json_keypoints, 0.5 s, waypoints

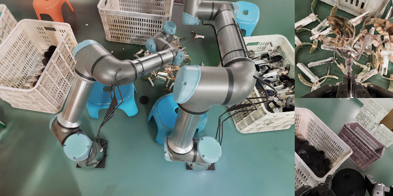R 778 -190 496, 82 4 -57, 38 -78 50, 65. L 669 -110 90, 18 6 -98, 27 -96 -1, 9. Camera -177 -20 1017, 48 1 -88, 2 -100 0
{"right": {"points": [679.2, -194.4, 564.6, 761.4, -156.8, 475.0, 793.8, -222.7, 517.1]}, "left": {"points": [647.2, -117.1, 207.3, 672.8, -124.2, 89.4, 665.0, -96.3, 89.6]}}

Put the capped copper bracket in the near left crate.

{"right": {"points": [679.2, -193.9, 564.6, 769.0, -172.2, 484.8, 786.2, -207.0, 507.2]}, "left": {"points": [647.3, -116.5, 229.5, 671.8, -119.4, 111.6, 666.4, -100.0, 111.7]}}
